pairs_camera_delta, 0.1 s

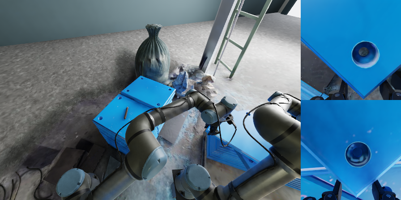R 904 229 864, -3 68 73, -11 -73 67, 48. L 407 217 870, -1 68 73, 12 73 -68, 50. Camera 1236, 1 -68 -73

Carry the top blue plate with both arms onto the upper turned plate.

R: position x=-1 y=+1 z=+2 rotation rx=+0.1 ry=-0.4 rz=+0.4 grip=-28 | L: position x=+6 y=-1 z=-5 rotation rx=+0.2 ry=+0.9 rz=-0.6 grip=-30
